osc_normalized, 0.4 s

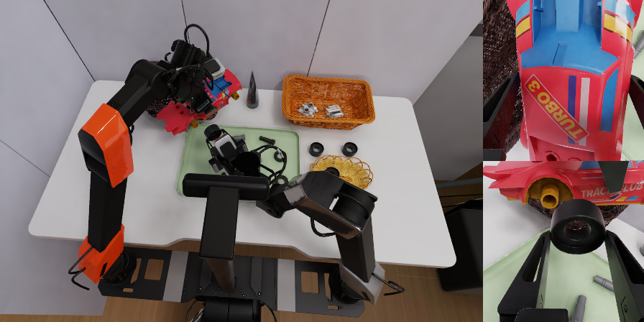R 321 66 154, 81 58 -9, 58 -79 20, 44. L 435 108 190, 57 -23 -79, -69 -65 -32, 90. Camera -109 -34 799, 49 3 -87, 8 -100 1

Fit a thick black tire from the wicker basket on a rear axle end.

[0.010, 0.117, -0.016, 0.065, -0.100, 0.010, 0.37, 0.000, 0.000, 0.000, 0.000, 0.000, 0.000, -0.07]
